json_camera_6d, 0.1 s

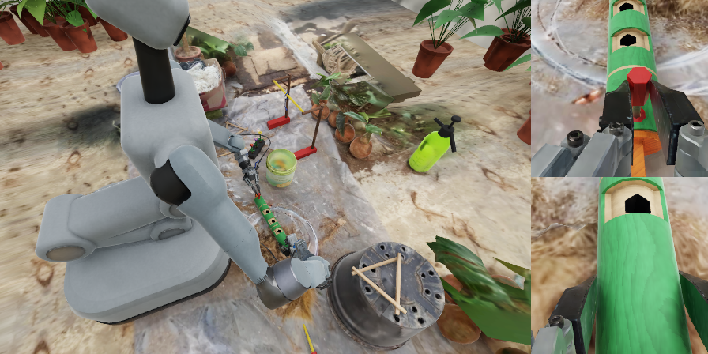R 91 317 1161, -35 -11 93, 88 -38 28, 52. L -38 89 1256, 42 91 -7, -88 38 -27, 14. Camera 1149, 0 -60 -80
{"right": {"position": [0.091, 0.317, 1.161], "rotation": [-0.326, -0.917, -0.228, 0.880, -0.383, 0.281], "gripper": 0.052}, "left": {"position": [-0.038, 0.089, 1.256], "rotation": [0.222, -0.177, -0.959, -0.882, 0.382, -0.275], "gripper": 0.014}}

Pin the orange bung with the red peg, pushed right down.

{"right": {"position": [0.091, 0.317, 1.161], "rotation": [-0.327, -0.917, -0.227, 0.880, -0.383, 0.281], "gripper": 0.011}, "left": {"position": [-0.039, 0.094, 1.263], "rotation": [0.223, -0.176, -0.959, -0.883, 0.380, -0.275], "gripper": 0.000}}
